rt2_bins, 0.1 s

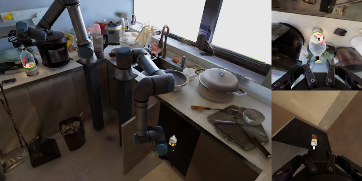R -48 -690 -354, 69 18 -70, -26 97 0, 62. L -374 570 269, 12 69 -71, -99 17 -1, 63. Camera -960 -1035 897, 65 47 -60, 60 -80 2

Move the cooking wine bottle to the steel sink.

0 128 128 128 128 128 128 74 128 128 127 128 128 128 189
